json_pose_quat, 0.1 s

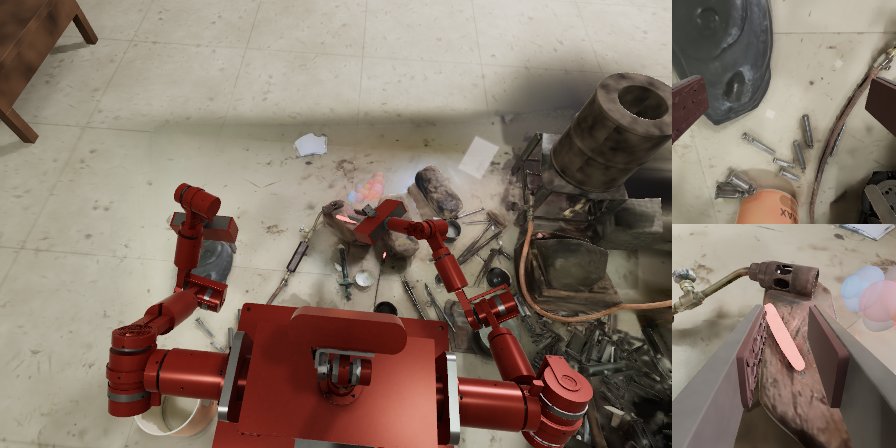R 595 -6 178, 48 61 -62, 79 -62 0, 24. L 401 402 235, 2 -2 -100, -1 -100 2, 94. Camera -88 8 1317, 49 3 -87, 9 -100 1
{"right": {"position": [0.595, -0.006, 0.178], "rotation": [0.188, -0.809, -0.396, -0.391], "gripper": 0.024}, "left": {"position": [0.401, 0.402, 0.235], "rotation": [0.008, 1.000, -0.002, 0.008], "gripper": 0.094}}

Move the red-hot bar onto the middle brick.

{"right": {"gripper": 0.025}, "left": {"rotation": [0.007, 1.000, -0.002, 0.008]}}
